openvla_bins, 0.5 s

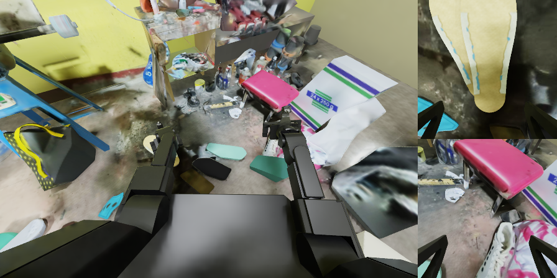R 307 -70 638, 11 -46 88, 99 -6 -16, 99. L -217 46 738, -22 38 90, 87 -34 35, 95. Base. Camera 777, 0 -51 -86

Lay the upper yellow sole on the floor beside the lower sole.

128 128 128 128 128 128 253 122 134 143 134 125 126 245 128 128 128
